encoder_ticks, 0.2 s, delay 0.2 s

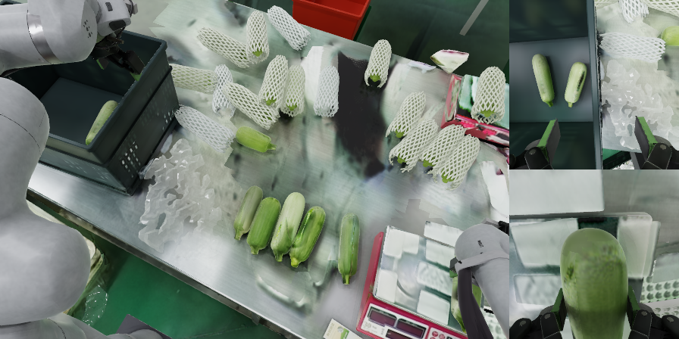R joints -10 16 -10 -121 4 136 -25, 539 -449 139, -1 0 -100, 7 -100 0, 68. L joints -1 4 30 -99 -4 117 27, 574 560 425, 24 10 -97, 7 -99 -8, 88. Camera 160 -5 1032, 43 20 -88, 42 -91 0
1937,2229,1937,667,2089,3595,1764,68,2042,2092,2386,925,2002,3375,2360,88

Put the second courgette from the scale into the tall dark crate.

1962,2118,1987,680,2210,3436,1787,28,2047,2127,2355,986,1758,3146,2390,88
